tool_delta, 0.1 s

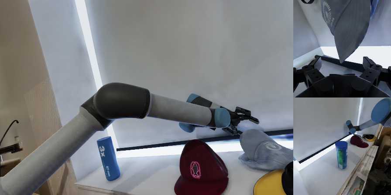R 420 234 672, 68 66 -32, -37 68 63, 85. Camera 338, 1 -4 100, 96 26 0

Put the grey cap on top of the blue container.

R499500497500500500500
